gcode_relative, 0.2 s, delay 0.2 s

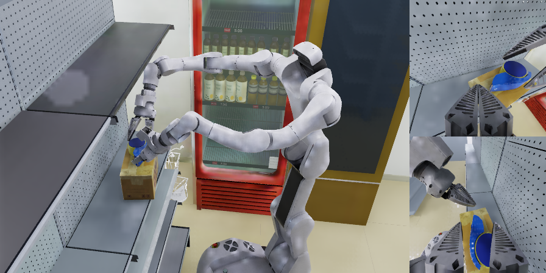R 546 -256 265, 41 52 -75, 79 -62 0, 89. L 597 -157 224, 46 -53 -71, -75 -66 0, 0. Base. Camera 838 1252 1315, -32 -76 -56, -92 38 0

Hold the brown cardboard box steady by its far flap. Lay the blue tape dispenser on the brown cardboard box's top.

T1 G91 G1 X0.0 Y0.0 Z0.3 A0.0 B0.0 C0.0 S90.4
T2 G91 G1 X0.2 Y0.0 Z0.8 A-0.2 B-0.1 C0.0 S0.0
